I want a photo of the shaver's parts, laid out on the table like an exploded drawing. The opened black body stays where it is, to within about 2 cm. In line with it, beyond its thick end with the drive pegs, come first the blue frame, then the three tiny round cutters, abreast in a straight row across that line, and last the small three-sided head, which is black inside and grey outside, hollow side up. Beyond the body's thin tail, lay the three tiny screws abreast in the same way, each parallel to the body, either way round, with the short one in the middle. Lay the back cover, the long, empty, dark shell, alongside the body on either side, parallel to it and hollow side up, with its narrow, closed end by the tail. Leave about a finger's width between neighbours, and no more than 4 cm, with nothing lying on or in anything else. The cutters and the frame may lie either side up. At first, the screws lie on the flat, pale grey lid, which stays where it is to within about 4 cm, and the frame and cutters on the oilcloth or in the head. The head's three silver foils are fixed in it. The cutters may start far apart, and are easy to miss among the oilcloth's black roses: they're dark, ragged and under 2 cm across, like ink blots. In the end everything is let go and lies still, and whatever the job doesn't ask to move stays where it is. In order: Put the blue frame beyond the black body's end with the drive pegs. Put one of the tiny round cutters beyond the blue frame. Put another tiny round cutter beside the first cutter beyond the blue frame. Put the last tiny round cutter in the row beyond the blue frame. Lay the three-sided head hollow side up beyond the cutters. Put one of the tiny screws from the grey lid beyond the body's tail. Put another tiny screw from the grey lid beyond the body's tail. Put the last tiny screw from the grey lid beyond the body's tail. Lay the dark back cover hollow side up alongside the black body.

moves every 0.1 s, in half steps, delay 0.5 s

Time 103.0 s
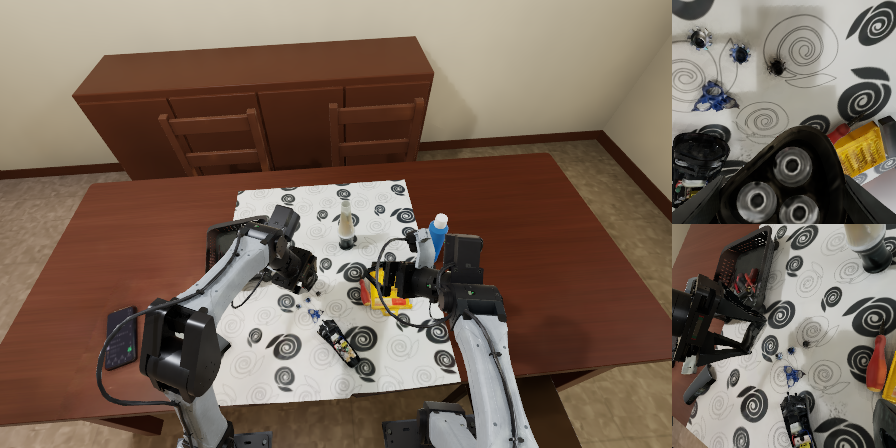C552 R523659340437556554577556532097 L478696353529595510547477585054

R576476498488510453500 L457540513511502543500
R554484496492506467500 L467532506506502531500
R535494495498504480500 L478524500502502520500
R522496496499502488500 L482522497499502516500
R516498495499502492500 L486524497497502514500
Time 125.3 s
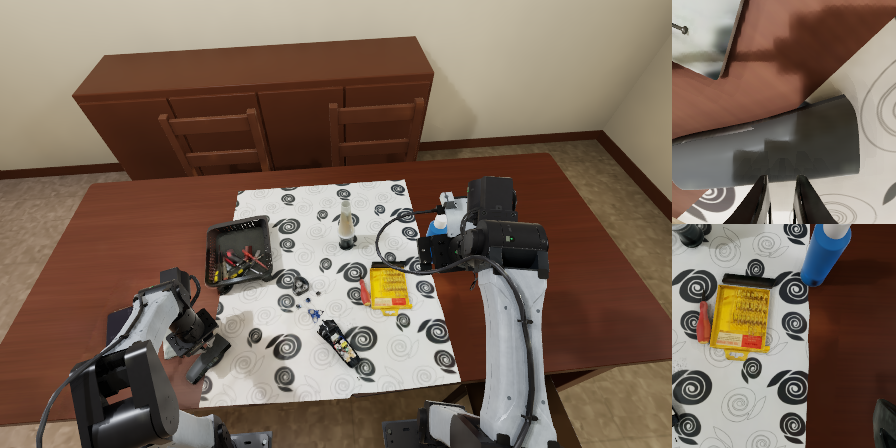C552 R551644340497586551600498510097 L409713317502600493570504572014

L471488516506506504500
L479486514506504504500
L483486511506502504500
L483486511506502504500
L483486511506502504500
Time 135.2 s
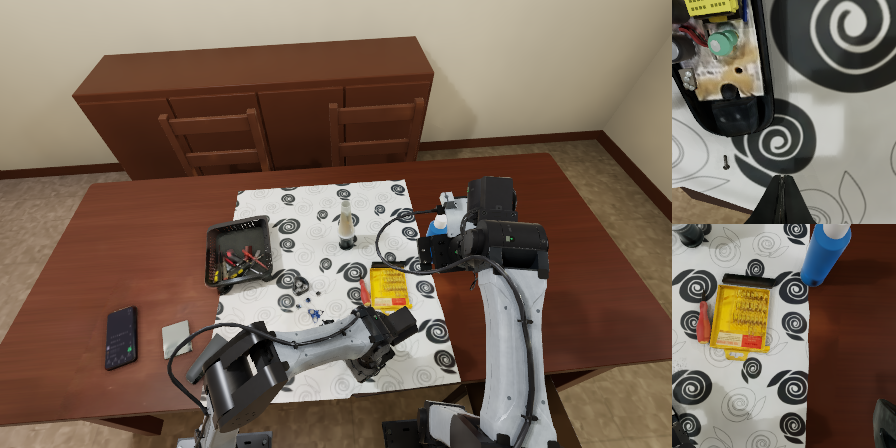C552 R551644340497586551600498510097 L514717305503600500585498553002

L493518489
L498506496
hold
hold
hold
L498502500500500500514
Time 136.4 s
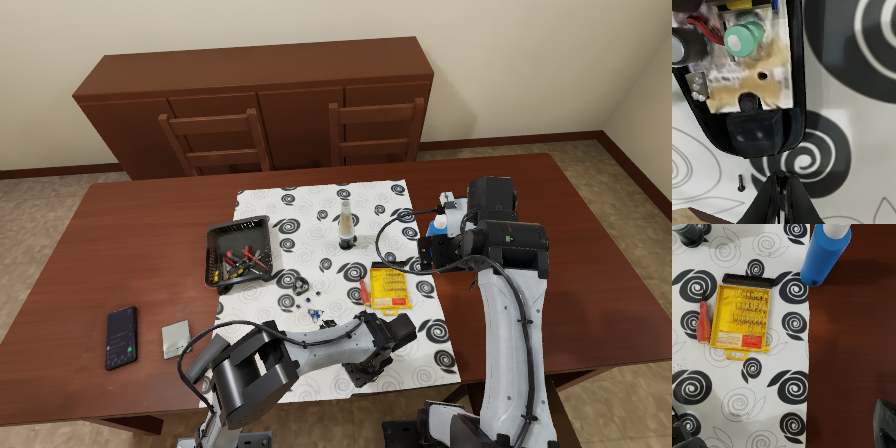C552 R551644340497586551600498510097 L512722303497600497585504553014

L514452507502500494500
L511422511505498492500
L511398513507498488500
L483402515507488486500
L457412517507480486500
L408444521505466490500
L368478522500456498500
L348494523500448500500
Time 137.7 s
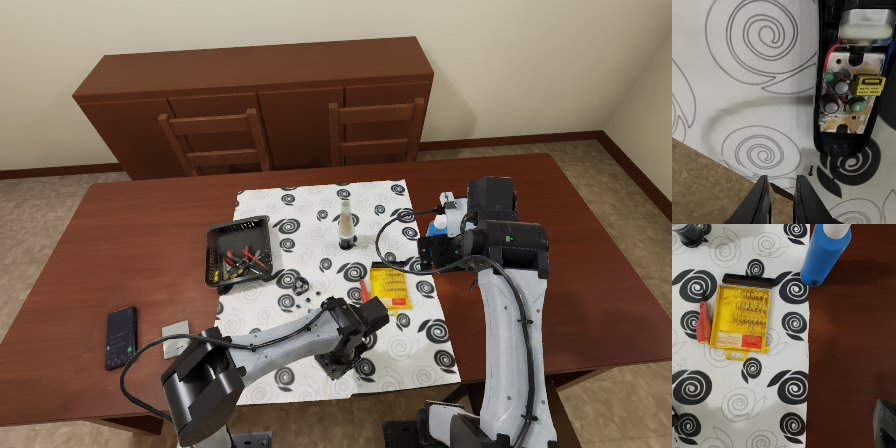C552 R551644340497586551600498510097 L494709304497600496574505567014

L346490520504452496500
L346492520504456498500
L348492517502458500500
L348492515502460500500
L346492514502462500500
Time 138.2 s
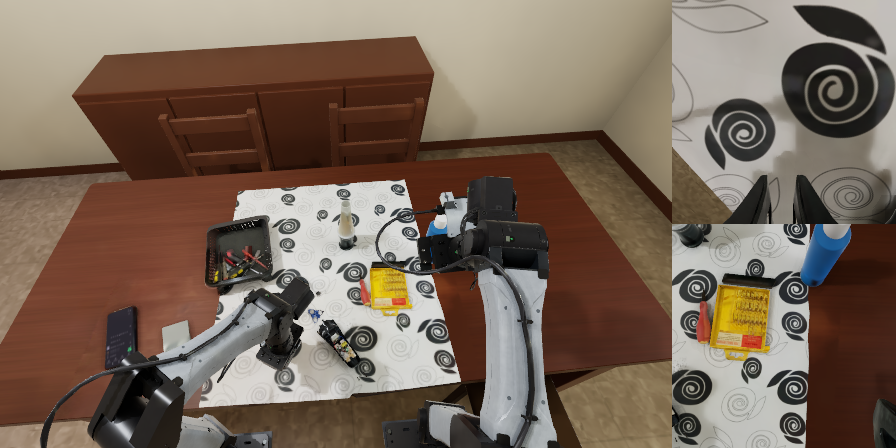C552 R551644340497586551600498510097 L461709310499600495539505592014

L346492520502462500500
L347494531506462500500
L349498531506462502500
L373508529506470502500
L396514524506476502500
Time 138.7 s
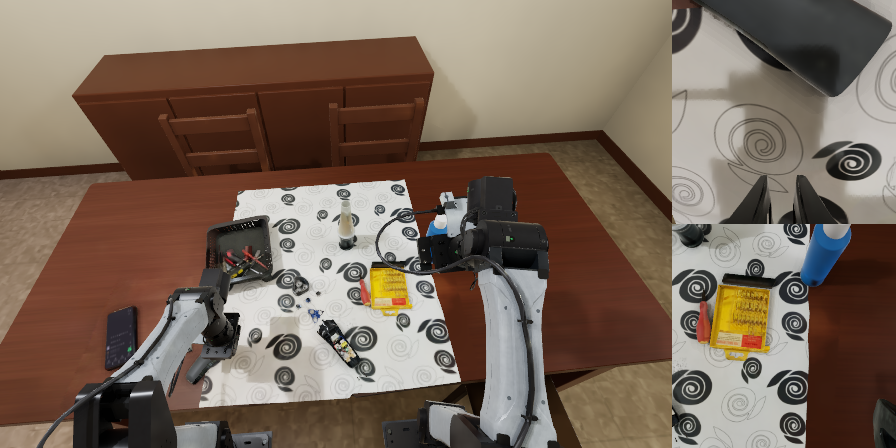C552 R551644340497586551600498510097 L425710314502600495495505600014

L430508519506486504500
L455500517506492504500
L473490514506498504500
L479486512506498504500
L481486511506500504500
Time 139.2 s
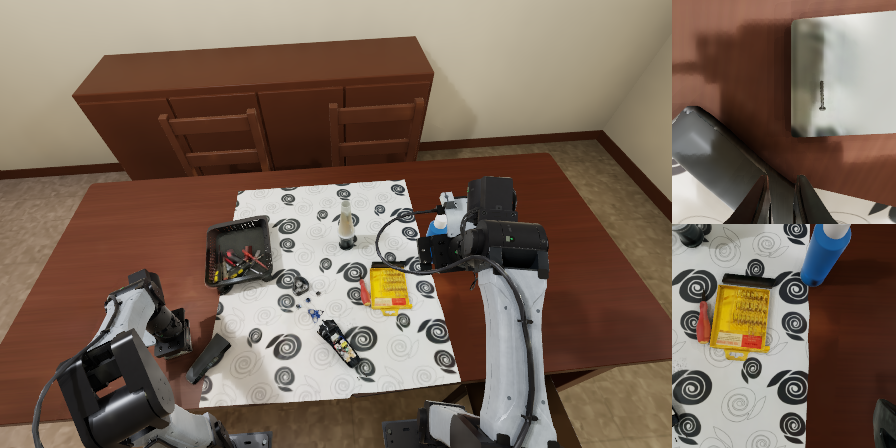C552 R551644340497586551600498510097 L397713318505600495466506594014

L483486511506500504500
L483486511506500504500
L483486511506500504500
L487490509506500504500
L492492505
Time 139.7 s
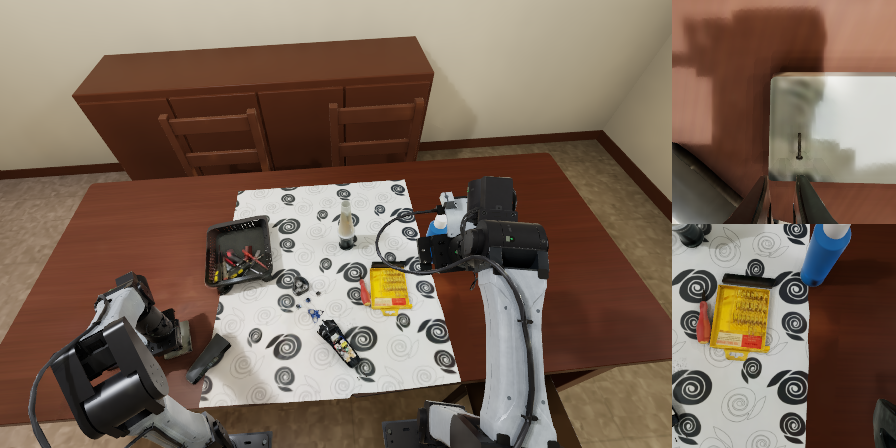C552 R551644340497586551600498510097 L394715319505600495463507593014

L496494504
L496494502
L498496502
L498496502
L498496500
L498496502
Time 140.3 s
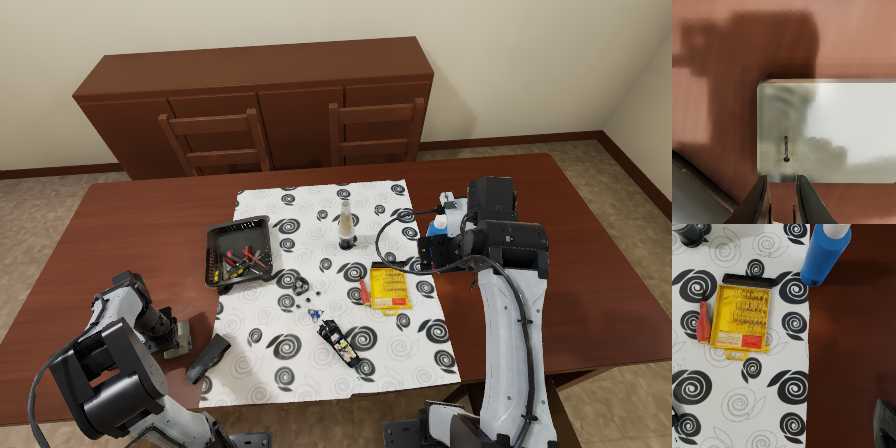C552 R551644340497586551600498510097 L392714320504600497462504593014

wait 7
L504506496
L506512494
L511526493
L517544487494500496500
L517550485492500493500
L517552487490500493500
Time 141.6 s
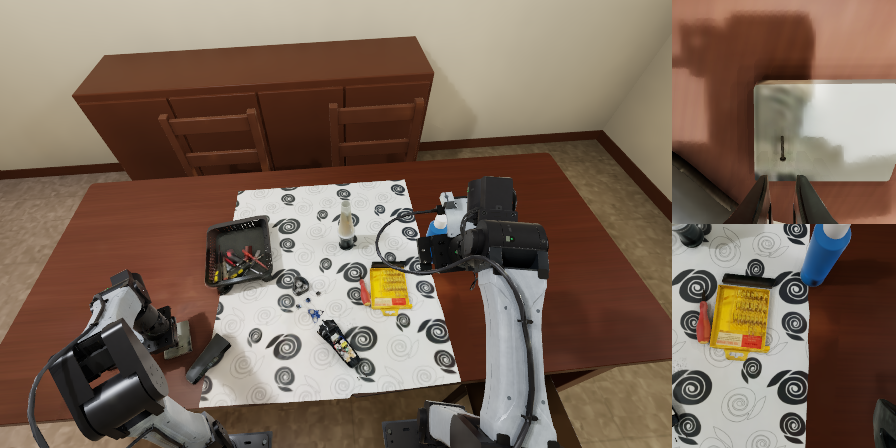C552 R551644340497586551600498510097 L391714321503600498462503593014

L519550485489500491500
L522544480487500491500
L522536480487500491500
L522532480489500491500
L521532482489500491500
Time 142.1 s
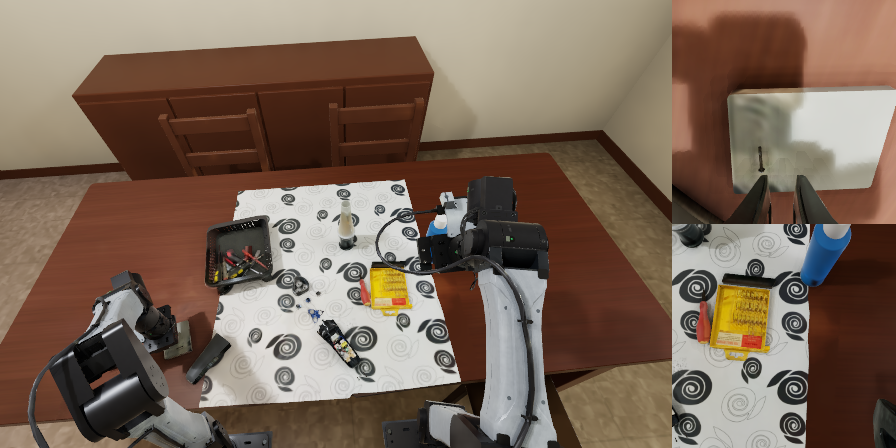C552 R551644340497586551600498510097 L389716323499600503462497593014

L521530482489500491500
L521530482488500493500
L517524483490500493500
L511514491494500496500
L504506496
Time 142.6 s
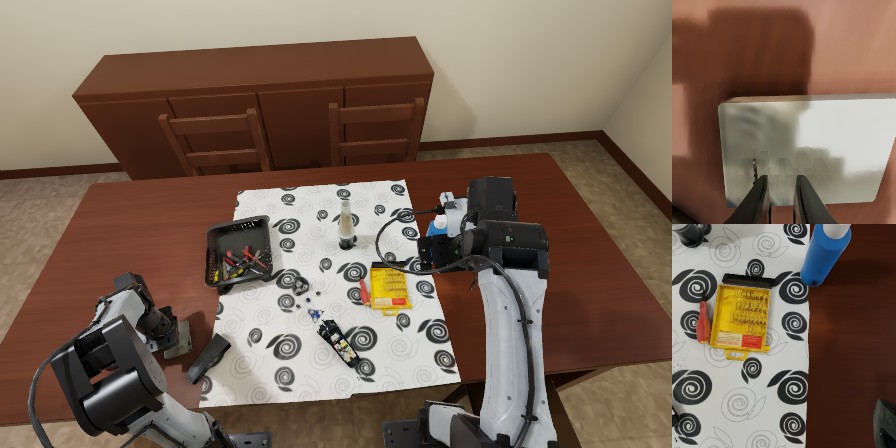C552 R551644340497586551600498510097 L389718323500600502462498593014

L504502498
L504502498
hold
hold
hold
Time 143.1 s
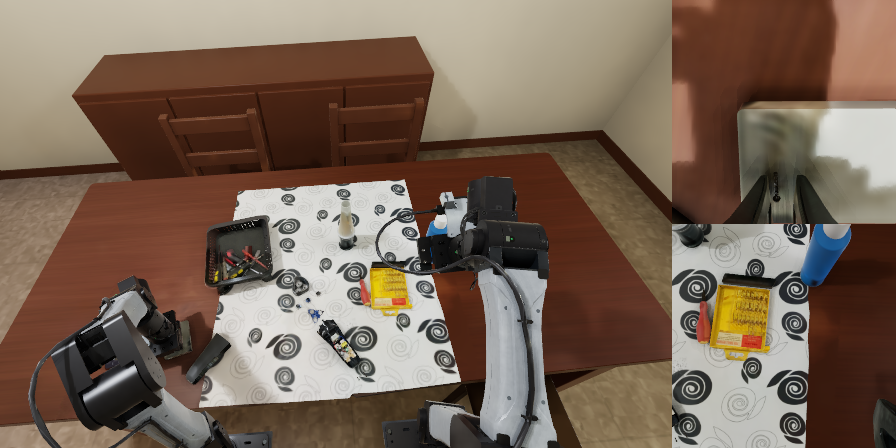C552 R551644340497586551600498510097 L391721321503600498462503592014

hold
L500500500500500500495
L500500500500500500495
L500500500500500500494
L500500500500500500495
L500500500500500500495
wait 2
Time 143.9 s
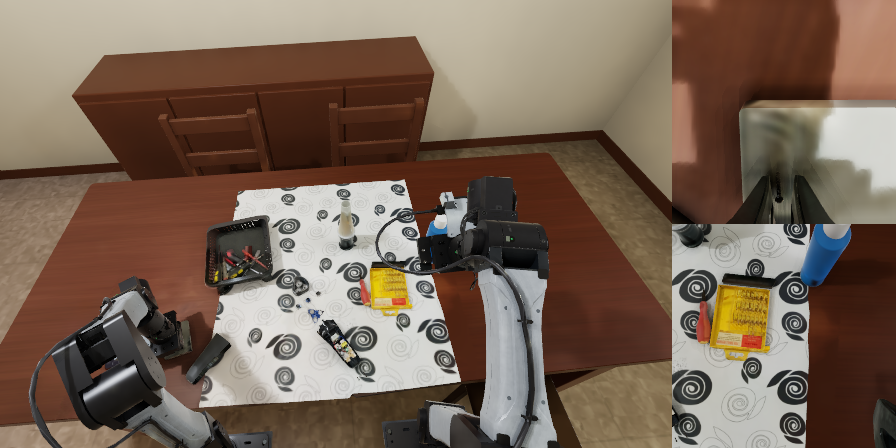C552 R551644340497586551600498510097 L391721321503600498462503593010

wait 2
L498484506506500504505
L493468512511500509500
L493460512513500509500
L489454513515500511500
L491464511513500509500
L493476508510500507500
L496482504506500504500
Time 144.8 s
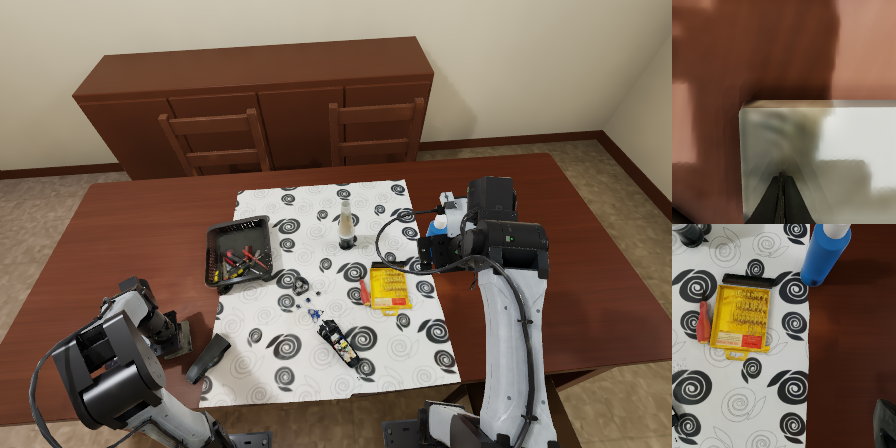C552 R551644340497586551600498510097 L392721321503600498462503593002

L496484504506500504500
L494482506506500504500
L496484506506500504500
L496486506506500504500
L496490504
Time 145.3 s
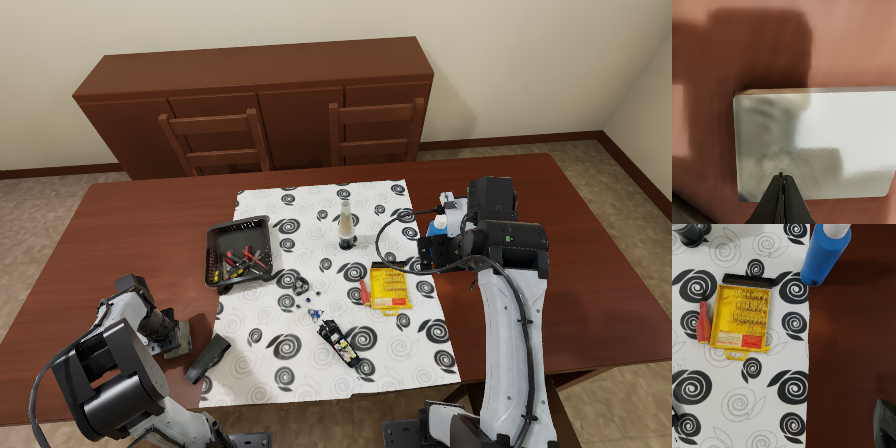C552 R551644340497586551600498510097 L391718322500600502462498593002

L498496502
hold
hold
hold
hold
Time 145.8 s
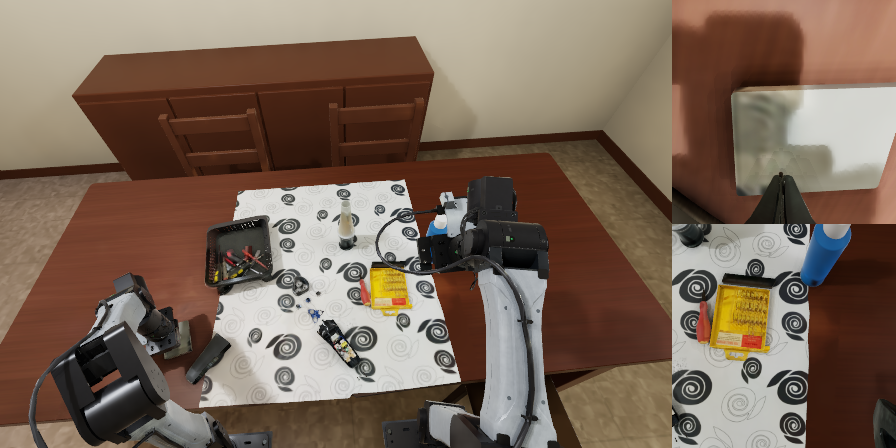C552 R551644340497586551600498510097 L390716322498600505462495593002

hold
L498496500
L498490502
L500486500
L502482500
L524482498500508500500
L545486493500516500500
L586494482498530498500
L615500471494540498500
L639502466494550498500
L647500465494554498500
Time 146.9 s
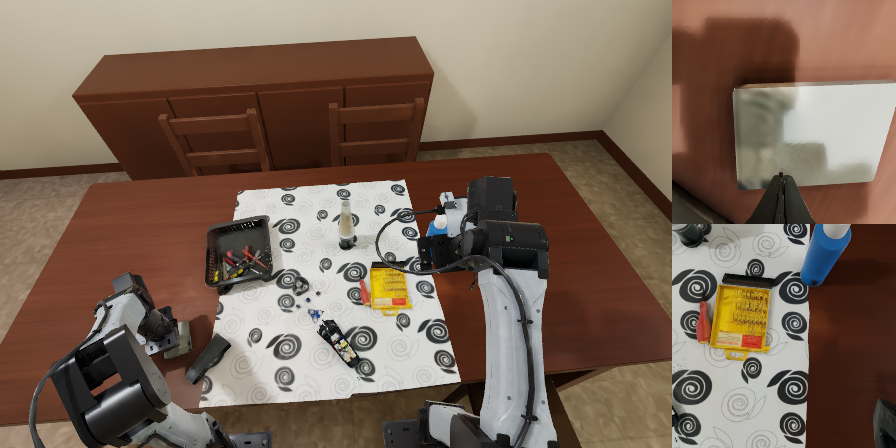C552 R551644340497586551600498510097 L391714322498600505463494593002

L649502461494554498500
L647502461494550500500
L647504461492548499500
L645504461492546501500
L645504461492544501500
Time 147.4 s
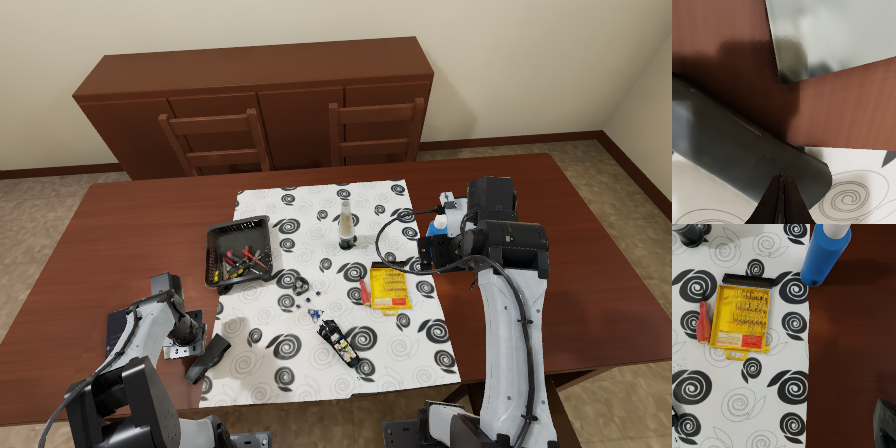C552 R551644340497586551600498510097 L416713318500600506493494600002

L644504459492542503500
L645504463492542503500
L648498473494542504500
L652494477496542502500
L654496478496544502500
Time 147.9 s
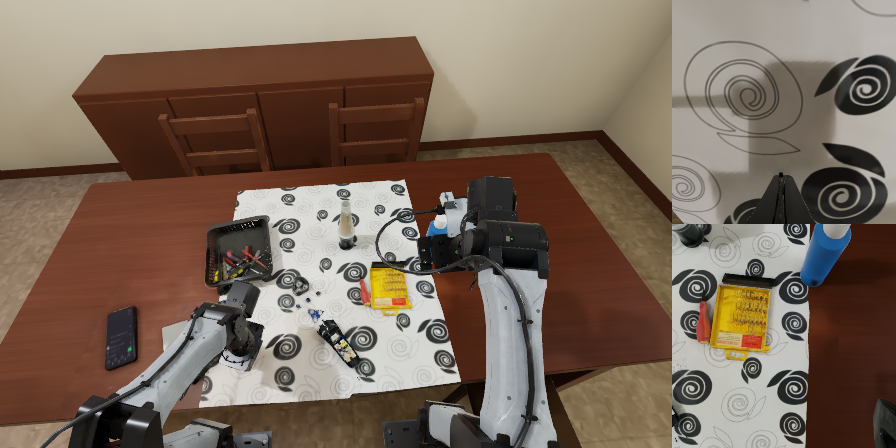C552 R551644340497586551600498510097 L450712310502600504537496593002

L646500477496544502500
L638506476496542504500
L608520480496534504500
L583534484496528504500
L547540491496518504500
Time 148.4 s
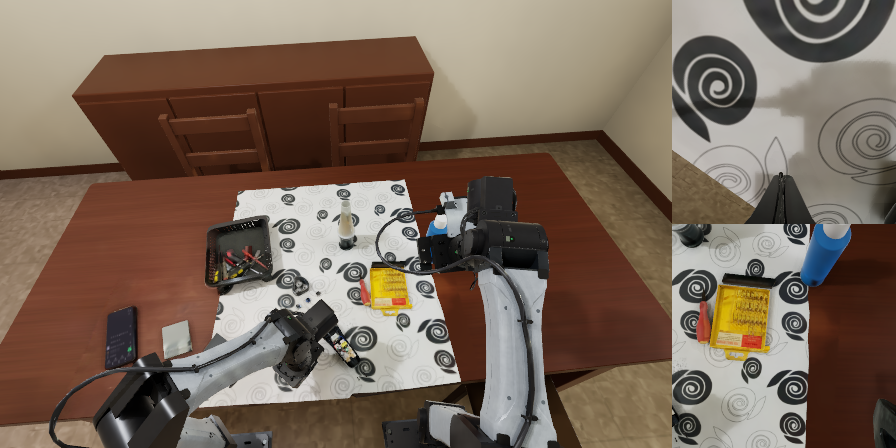C552 R551644340497586551600498510097 L482713302501600499569500572002

L532540498498512502500
L518528501498506500500
L510522501
L504518498
L500520496496504504500
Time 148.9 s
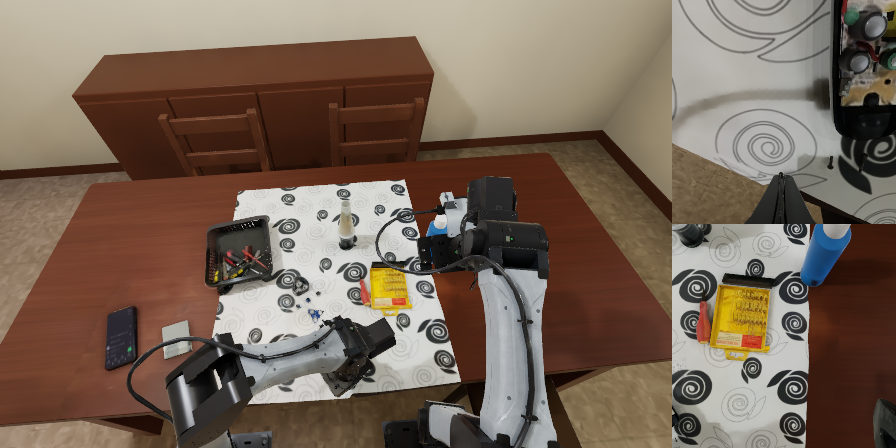C552 R551644340497586551600498510097 L502717297498600498583503555002

L498522494496504506500
L496522494496504506500
L496524494496504506500
L496522494496504506500
L494522494496504506500
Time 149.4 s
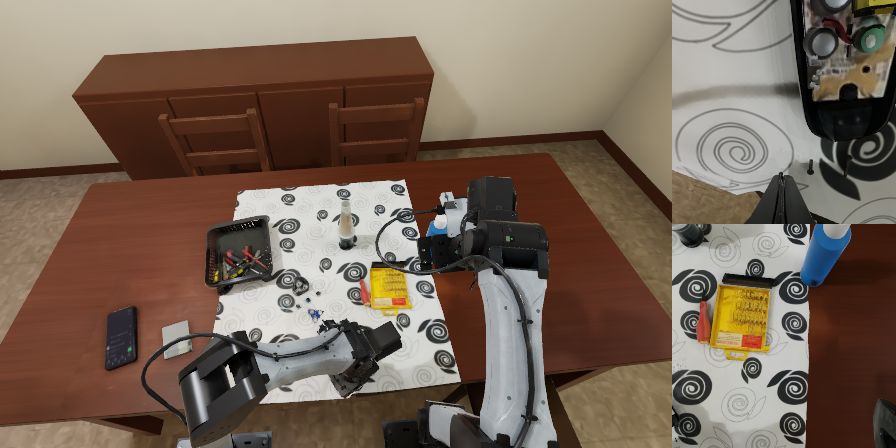C552 R551644340497586551600498510097 L504719298500600499584500555002

L494522494496504506500
L494520494496504506500
L494518494496504506500
L494518494496504506500
L496516494496504506500
